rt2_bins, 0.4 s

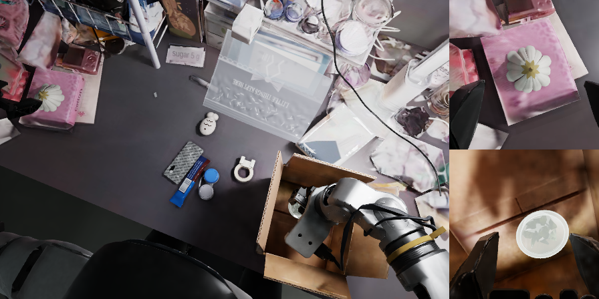R 219 -131 40, -3 15 -99, 28 95 13, 57. L 213 438 113, 61 -8 -79, -11 -99 1, 76. Camera 99 -14 727, 24 10 -97, 37 -93 0

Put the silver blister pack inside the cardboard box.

0 127 121 186 137 126 119 76 128 128 128 128 128 128 16
